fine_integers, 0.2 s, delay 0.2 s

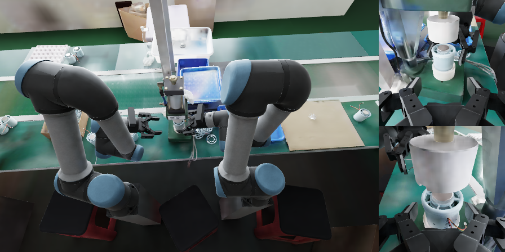R 340 25 95, 19 88 -43, 98 -21 0, 75. L 323 133 119, 16 -89 -43, -98 -17 0, 72. Camera -173 -4 945, 50 -2 -86, -6 -100 -2
34018,2505,9454,-17112,-13839,-10871,7463,32292,13292,11897,16804,-14088,10646,7231

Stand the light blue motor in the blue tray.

34087,2505,9510,-17088,-13853,-10901,3452,32292,13293,11907,16814,-14103,10633,7218
